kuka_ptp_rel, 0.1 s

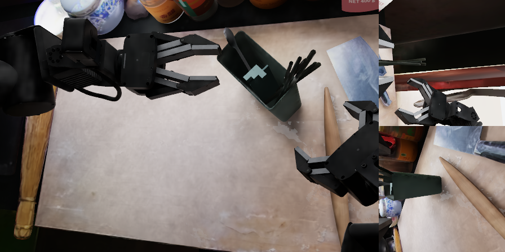R joints 39 -15 1 -148 -162 -47 -47, 281 -156 174, 54 54 -64, -71 70 -1, 82. L joints -78 42 -132 -93 58 -43 -17, 360 -6 245, 1 -99 -16, -99 1 -10, 38. Camera 144 -195 735, 23 39 -89, 9 -92 -37

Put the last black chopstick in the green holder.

R: GRIP(81.9)
L: PTP_REL {A1 -2.43, A2 2.94, A3 -0.64, A4 -2.45, A5 0.74, A6 0.58, A7 -2.04}
L: GRIP(62.8)
